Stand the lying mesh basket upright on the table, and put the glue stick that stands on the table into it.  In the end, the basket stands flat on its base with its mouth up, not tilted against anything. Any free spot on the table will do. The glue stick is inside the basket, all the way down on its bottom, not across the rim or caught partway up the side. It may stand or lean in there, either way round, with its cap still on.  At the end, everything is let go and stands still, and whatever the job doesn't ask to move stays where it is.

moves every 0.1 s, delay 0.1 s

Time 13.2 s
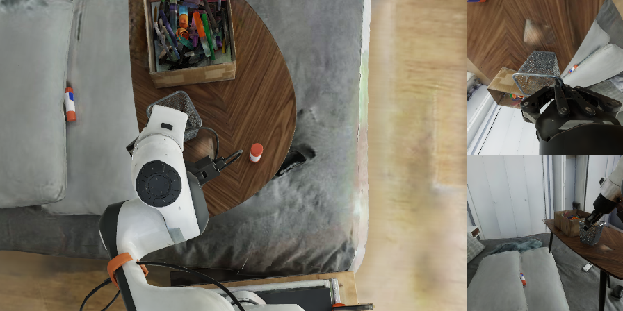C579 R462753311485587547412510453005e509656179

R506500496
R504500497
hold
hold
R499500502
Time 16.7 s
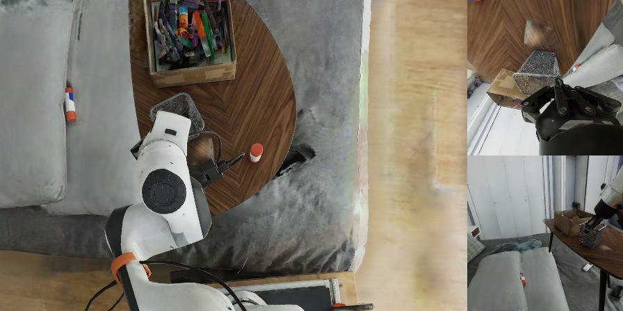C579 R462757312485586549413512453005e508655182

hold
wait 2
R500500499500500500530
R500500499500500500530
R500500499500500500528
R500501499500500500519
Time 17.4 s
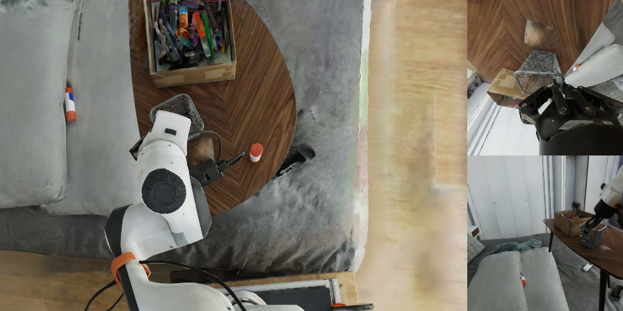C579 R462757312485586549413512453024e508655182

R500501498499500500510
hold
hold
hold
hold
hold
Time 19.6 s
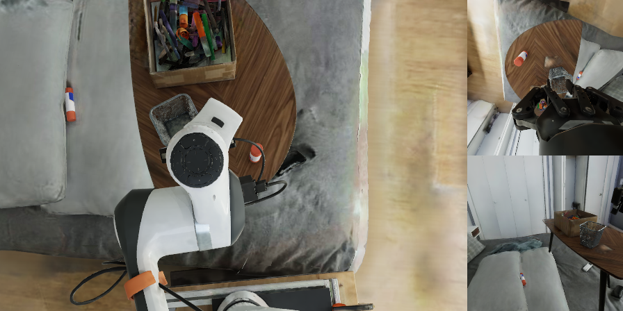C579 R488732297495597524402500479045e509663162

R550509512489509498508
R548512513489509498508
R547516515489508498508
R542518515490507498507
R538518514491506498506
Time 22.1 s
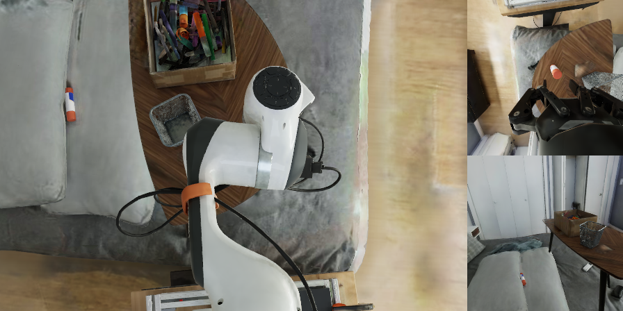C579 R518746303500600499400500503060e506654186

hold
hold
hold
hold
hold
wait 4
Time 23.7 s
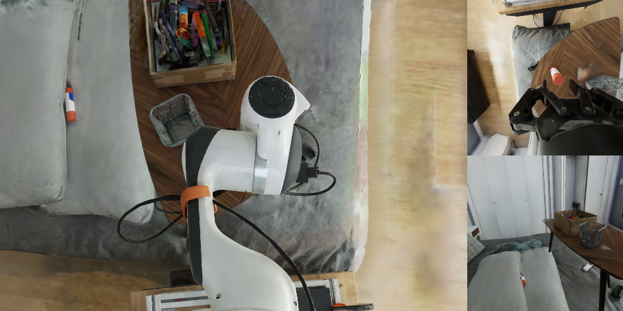C579 R517755301501600499400501502060e506654186

R498513494
R498512495
R498512496
R498513496
R497514496
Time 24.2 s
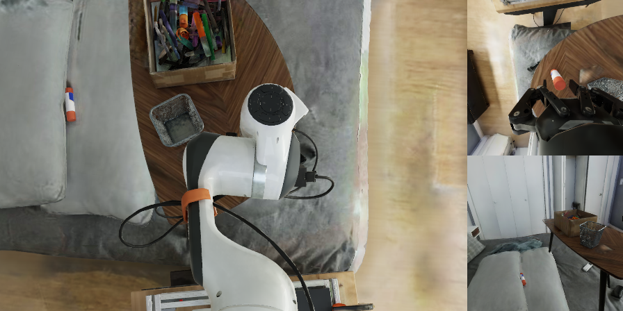C579 R517758300501600500400501502060e506654186

R497512497
R497510497
R498507498
R498505498
R498505498
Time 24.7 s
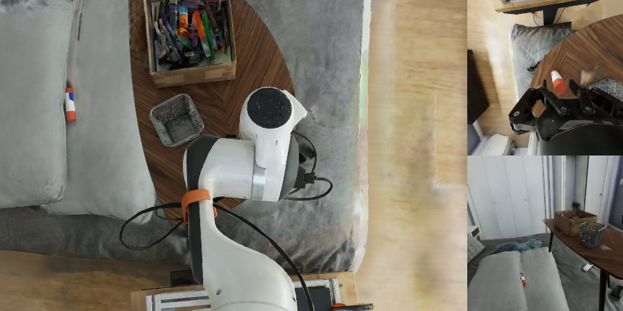C579 R517760300501600500400501502060e506654187

R498505498
R498504498
R498503498
R498501499
R498500500
R498499500
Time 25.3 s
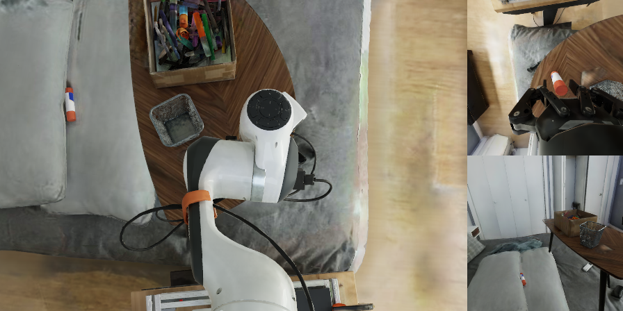C579 R517762299501600500400501502060e506654187

R498499500
R498499500
R498499500
R498499500
R498499500
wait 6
R500499500500500501460
R500499500500500501460
R500499500500500500460
R500499500500500500460
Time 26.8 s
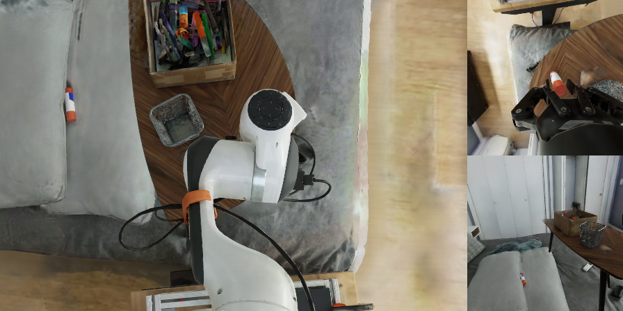C579 R517762299500600500400500503039e507654187

R500499500500500500463
R500499500500500500472
R500500500500500500475
R500500500500500500475
R500500500500500500475
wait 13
R500487500
R500474500
R498453500
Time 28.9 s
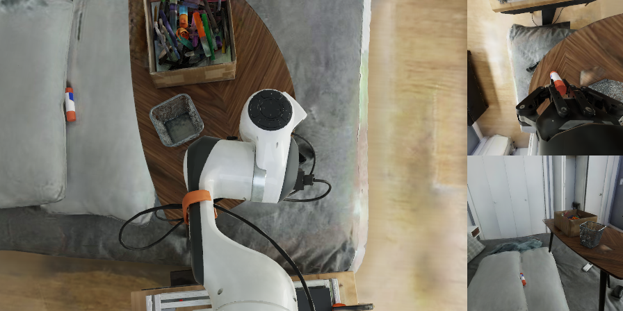C579 R517760300500600501400500503027e506654186

R495435500499501500490
R486427503499505500490
R477425506499508500490
R461437512498510500490
R449449517497511499490
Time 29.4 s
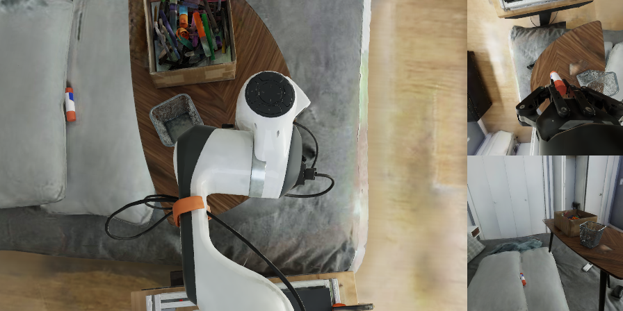C579 R513738301499600502400499507027e506655181

R446468520497511499490
R448483521496510499490
R452493522495509499490
R469499518495506500490
R469502518495506500490
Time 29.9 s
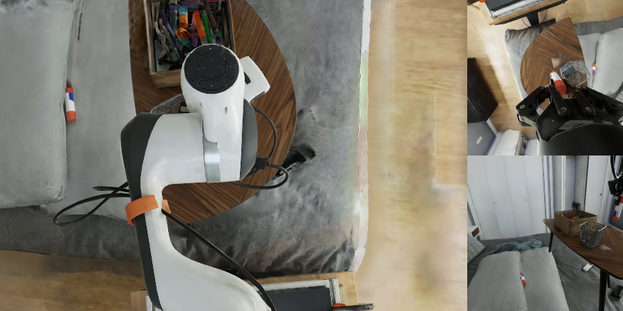C579 R492726307500600503402499518027e504654185

R468504518496506500490
R466504517496506500490
R466504517497506500490
R477503513497504500490
R481503513497504500490
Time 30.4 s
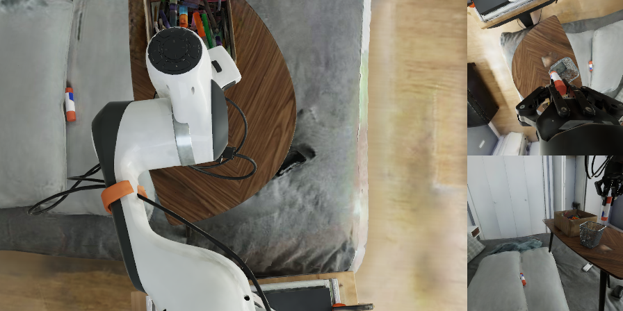C579 R482727311500600502403499523027e503653191

R484503512497504500490
R484504512498504500490
R484504511498503499490
R486504510498503499490
R487504510498503499490
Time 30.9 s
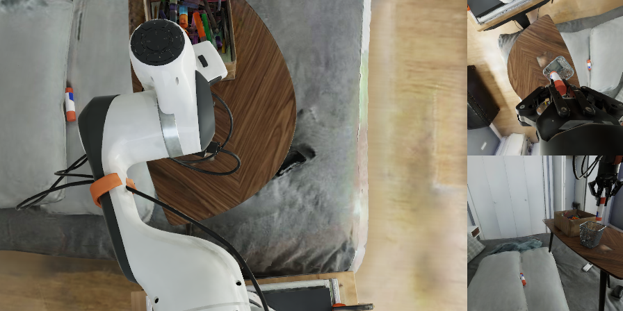C579 R477727313500600501403499526027e503653194

R488504510498503500490
R489504510498503500490
R490504510
R493504509
R495504508
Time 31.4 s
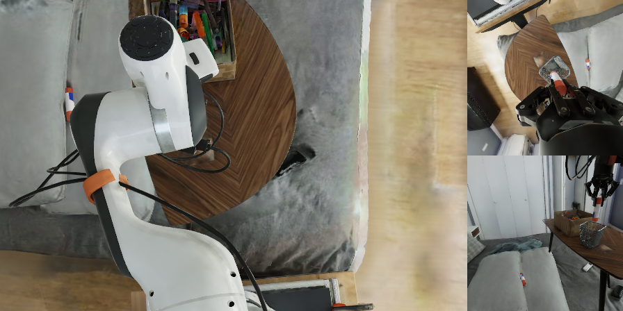C579 R474728314500600501404499527026e502653197

R496503507
R497503506
R497503506
R497503505
R498502504
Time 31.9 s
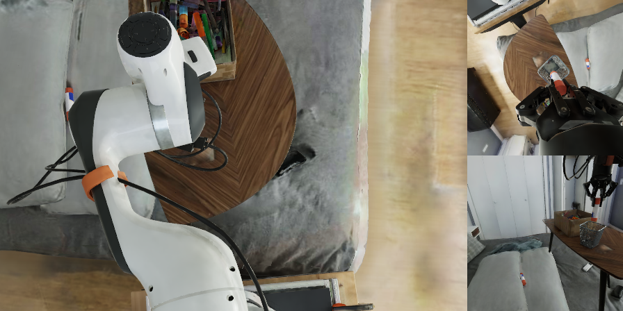C579 R473728316499600500404499529026e502653198

R500501502
hold
R502499499
R503499498
R503499498
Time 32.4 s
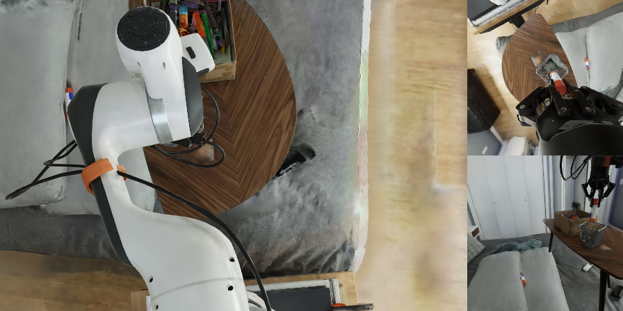C579 R472729317499600500404499529026e502652200

R503499498
R503499497
R503499498
R503499498
R502499499
R502499499
hold
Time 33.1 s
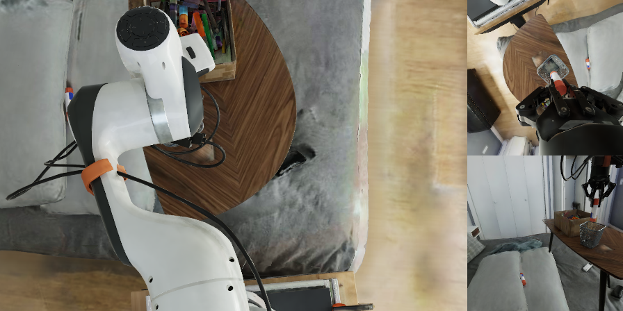C579 R473729316500600499404500529027e502652200

hold
hold
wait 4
R500515498
R500529496500501500490
R500543496
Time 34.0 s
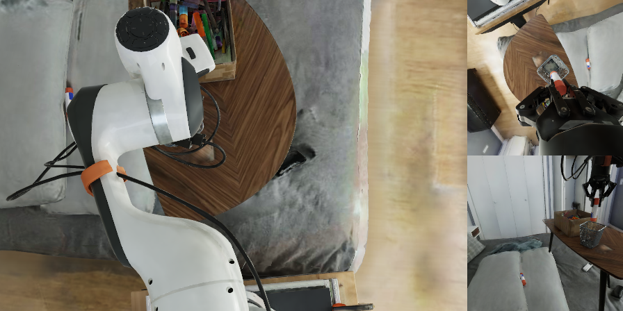C579 R473730315500600498404500529027e502652200

R498552498501502500490
R497551500502502500490
R496549501
R496544503
R497539504
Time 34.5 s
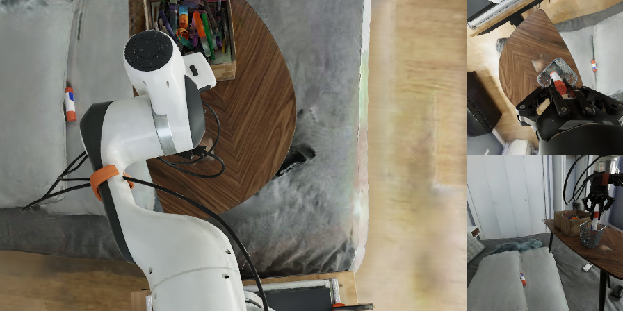C579 R473746314501600498405501531027e502652201

R497533504
R497528505
R497523505
R497520505
R497518505
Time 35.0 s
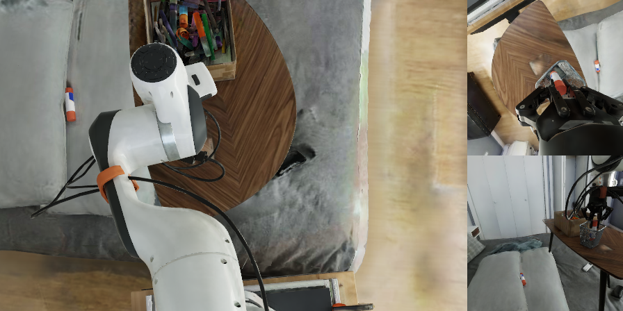C579 R473754314501600498405501531027e502652203

R497517505
R497517505
R497517504
R497514504
R497511504
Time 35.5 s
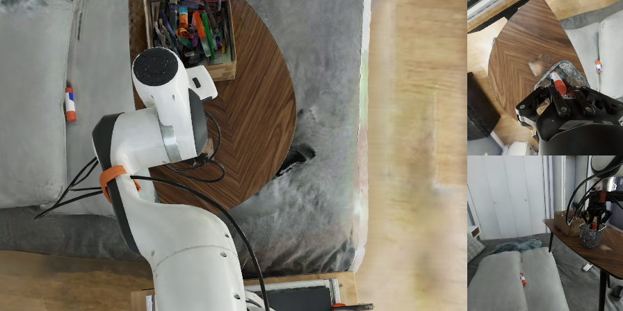C579 R474758314501600498405501531027e502652204

R496509505
R496507505
R497506504
R498504502
R499502501
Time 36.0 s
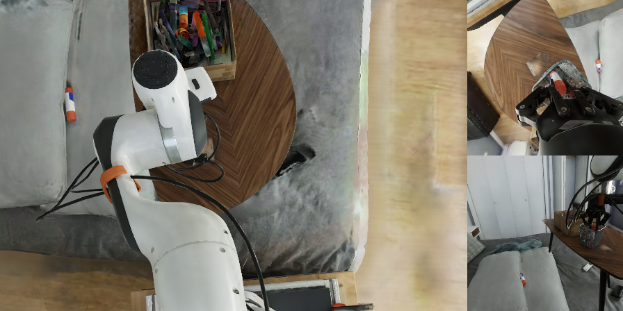C579 R473760315500600500405500531027e502653205

hold
hold
hold
R500499499500500500514
R500499499500500500510
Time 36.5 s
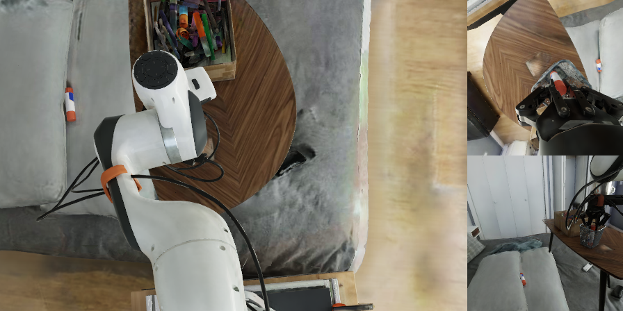C579 R473761315500600500405500531027e502653206

R500499499500500500510
hold
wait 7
R501488500
R501476500
R501454500
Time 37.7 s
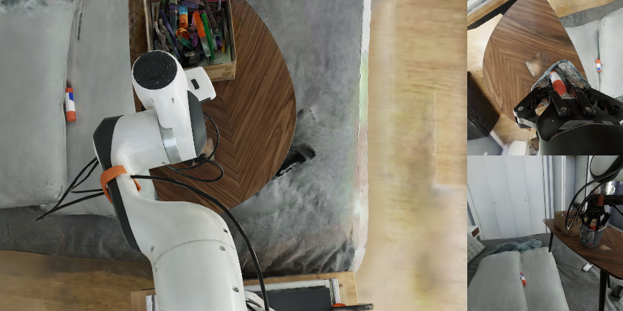C579 R473759315500600501405500531036e502653204

R500435499
R499422498
R499417498
R498441498
R498466499
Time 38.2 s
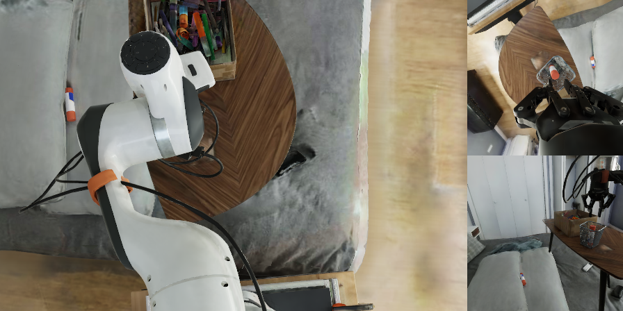C579 R473735315501600503405500532036e502653198

R498489499497499501500
R498500499496499501500
R498502500496499501500
R497501501497499502500
R497499503
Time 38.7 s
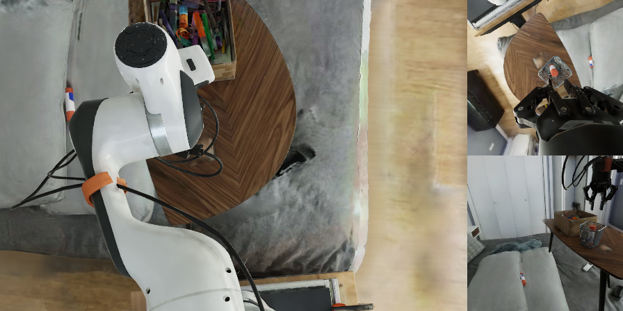C579 R473732314501600501405501532036e502653197

R497499503
R497498501
R497499500
R497499499
R498499498
